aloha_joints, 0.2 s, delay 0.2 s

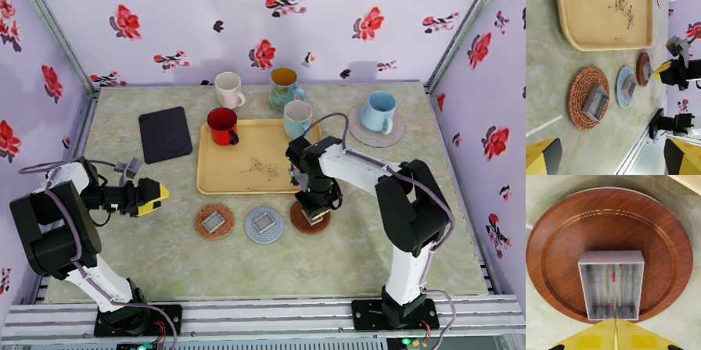R joints 33 108 73 -63 -1 6, 253 -137 47, -13 -6 -99, 45 -89 -1, 0. L joints 23 98 57 -67 60 31, 269 262 117, 19 -86 -47, -6 -49 87, 68. Camera -158 16 955, 51 -1 -86, -2 -100 0
[0.405, 1.709, 0.992, -1.175, 1.055, 0.541, 0.73, 0.573, 1.880, 1.276, -1.102, -0.017, 0.103, 0.00]

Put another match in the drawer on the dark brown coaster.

[0.405, 1.709, 0.992, -1.175, 1.055, 0.541, 0.73, 0.575, 1.863, 1.297, -1.101, -0.018, 0.114, 0.17]
